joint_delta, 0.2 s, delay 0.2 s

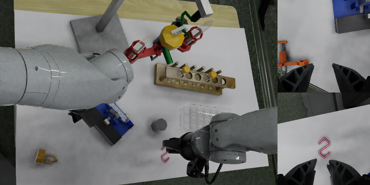R joints 4 -42 -72 -119 -34 8 30, 199 -256 55, 0 0 -100, 20 98 0, 24. L joints 15 -69 27 -92 -111 59 36, 319 52 81, -2 9 -100, -88 -48 -2, 33. Camera 149 203 924, 22 -38 -90, -10 -93 37

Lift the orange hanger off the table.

R500500500500500500500501 L448469566590560502362501
